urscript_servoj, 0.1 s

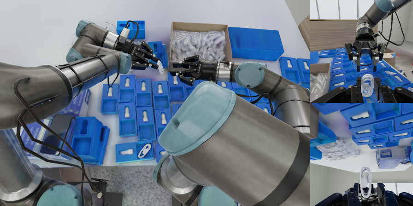R joints 53 -88 122 -78 -26 -139, 485 -130 227, 29 91 -30, -95 31 0, 37. L joints 73 -66 106 -128 -162 -88, 511 -58 231, -30 -90 -31, -95 31 -1, 27. Camera 24 -38 849, 44 -2 -90, -1 -100 1
servoj([0.9200, -1.5359, 2.1310, -1.3635, -0.4533, -2.4263]) # right
rq_move(148) # right
servoj([1.2707, -1.1521, 1.8422, -2.2304, -2.8325, -1.5292]) # left
rq_move(177) # left

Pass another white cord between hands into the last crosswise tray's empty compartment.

servoj([0.9251, -1.5317, 2.1322, -1.3716, -0.4492, -2.4215]) # right
rq_move(149) # right
servoj([1.2661, -1.1458, 1.8442, -2.2386, -2.8361, -1.5331]) # left
rq_move(254) # left
